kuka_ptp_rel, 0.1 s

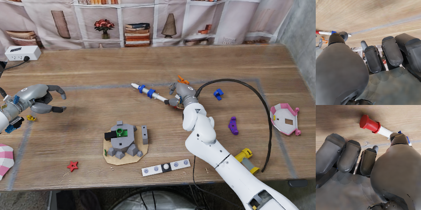R joints -42 -24 -36 -102 -35 -47 11, 633 -101 56, 28 41 -87, -83 56 0, 37, tips -49 -141 234, -48 -187 234, -14 -138 140, 5 -143 133, 21 -150 124. L joints 58 66 8 -95 5 -11 -13, 564 303 154, 10 -49 -86, 98 19 0, 35, tips -67 146 221, -66 190 221, -32 150 130, -10 154 129, 2 168 110. Camera 34 -9 875, 57 -4 -82, -7 -100 0

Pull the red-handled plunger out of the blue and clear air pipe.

R: PTP_REL {A1 -0.14, A2 0.19, A3 0.22, A4 0.52, A5 0.22, A6 0.45, A7 -0.44}
R: GRIP(39.7)
L: GRIP(36.8)
